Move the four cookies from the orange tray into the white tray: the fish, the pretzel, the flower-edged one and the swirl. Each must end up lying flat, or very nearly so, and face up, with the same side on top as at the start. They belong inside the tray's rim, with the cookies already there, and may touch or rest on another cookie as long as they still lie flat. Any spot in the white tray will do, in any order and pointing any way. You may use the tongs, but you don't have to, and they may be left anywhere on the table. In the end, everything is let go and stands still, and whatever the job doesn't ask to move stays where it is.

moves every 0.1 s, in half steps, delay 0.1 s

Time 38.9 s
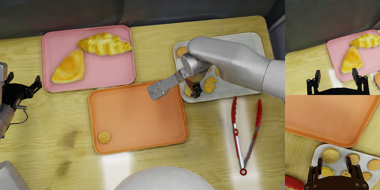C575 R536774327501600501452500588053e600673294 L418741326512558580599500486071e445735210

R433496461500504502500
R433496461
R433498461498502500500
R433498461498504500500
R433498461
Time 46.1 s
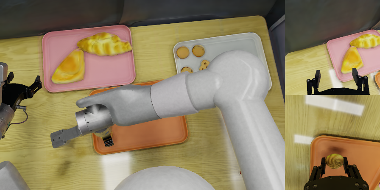C575 R476775291500600499467501594039e547673300 L418741326512558580599500486071e445735210

R560496530
R564498531
R566498531500498500490
R566496531e547460508
R568496533e546458506
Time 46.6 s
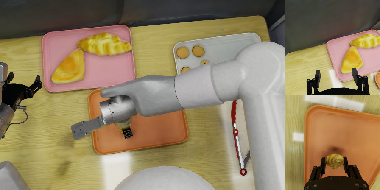C575 R492775298500600499465501594039e559667303 L418741326512558580599500486071e445735210

R568496535
R568496533
R566496531500498500490
R566498531
R566498531
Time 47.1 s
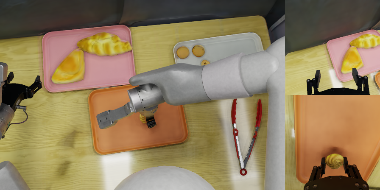C575 R510774307500600499464501593039e573659303 L418741326512558580599500486071e445735210

R566498531
R566498531
R566498531500500500490e560500488
R566498531e564506486
R565502527498500500490
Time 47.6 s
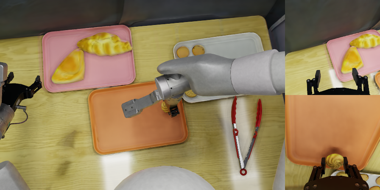C575 R527774315500600500463501593039e586656300 L418741326512558580599500486071e445735210

R567502527
R566500531e557508479
R566500535e564516476
R565504527500502502490
R567504529
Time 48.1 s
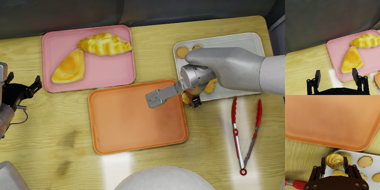C575 R542775321501600500461501592039e598657296 L418741326512558580599500486071e445735210

R568504531
R568502535e550520472
R568502533500500500490e552528471
R567508527
R567510527
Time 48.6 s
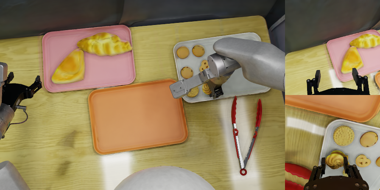C575 R559775329500600500460500592039e608660290 L418741326512558580599500486071e445735210

R569508529
R569510529500500500490e529524478
R563510529e527528477
R541510514
R533510510
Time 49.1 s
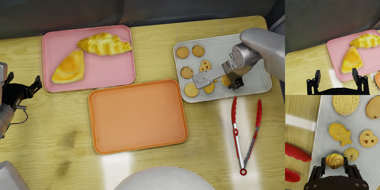C575 R574777336500600500460500591039e614663286 L418741326512558580599500486071e445735210

R530510514
R530512514
R525510509
R517512506500500498490
R514514504e503516496
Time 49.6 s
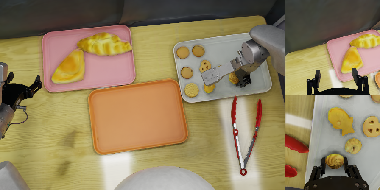C575 R580780338501600500459500591039e615664285 L418741326512558580599500486071e445735210

R510514501e503518496
R508512501
R506514501
R502514502
R498510500
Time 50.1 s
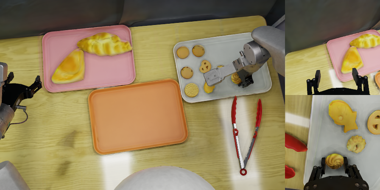C575 R581783338501600500460501591039e615667285 L418741326512558580599500486071e445735210

R498504502
R500502502
hold
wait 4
R498498500500498500518
R500496500500498500518
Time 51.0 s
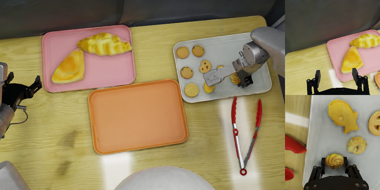C575 R581783339501600500459501591041e615666285 L418741326512558580599500486071e445735210

R500478500500500500514
R500462500
R500436502
R499418504
R499414508
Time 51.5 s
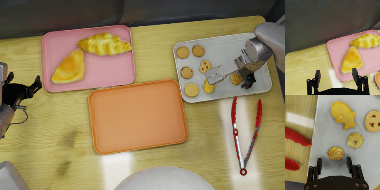C575 R581772338501600498459502591055e617663283 L418741326512558580599500486071e445735210

R499420506
R499452504
R499482506
hold
hold
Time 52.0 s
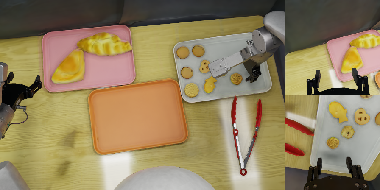C575 R581762339500600500459500591055e620658279 L418741326512558580599500486071e445735210

hold
hold
hold
hold
hold
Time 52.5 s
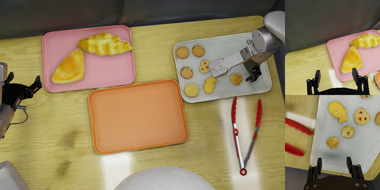C575 R581762339501600500459500591055e620658279 L418741326512558580599500486071e445735210

hold
hold
hold
hold
hold
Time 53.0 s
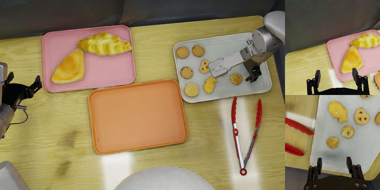C575 R581762339501600500459500591055e620658279 L418741326512558580599500486071e445735210

done
